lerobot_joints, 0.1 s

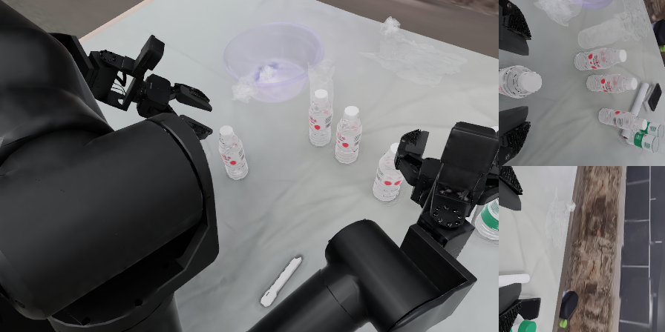R joints 14 -7 -26 -129 -6 36 37, 484 -329 289, 93 27 -25, 28 -96 2, 82. L joints 31 23 -8 -160 -10 69 -34, 293 114 214, 55 -48 -68, -66 -75 0, 63. Camera 16 -397 776, 34 50 -80, 69 -71 -15
{"right_j1.pos": 13.7, "right_j2.pos": -7.3, "right_j3.pos": -25.6, "right_j4.pos": -129.2, "right_j5.pos": -6.0, "right_j6.pos": 35.6, "right_j7.pos": 36.9, "right_grip.pos": 100, "left_j1.pos": 30.9, "left_j2.pos": 23.3, "left_j3.pos": -8.1, "left_j4.pos": -160.4, "left_j5.pos": -10.2, "left_j6.pos": 69.4, "left_j7.pos": -34.1, "left_grip.pos": 76}

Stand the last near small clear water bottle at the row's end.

{"right_j1.pos": 13.7, "right_j2.pos": -7.3, "right_j3.pos": -25.6, "right_j4.pos": -129.2, "right_j5.pos": -6.0, "right_j6.pos": 35.6, "right_j7.pos": 36.9, "right_grip.pos": 100, "left_j1.pos": 32.6, "left_j2.pos": 23.1, "left_j3.pos": -7.4, "left_j4.pos": -160.8, "left_j5.pos": -10.3, "left_j6.pos": 68.6, "left_j7.pos": -33.9, "left_grip.pos": 76}
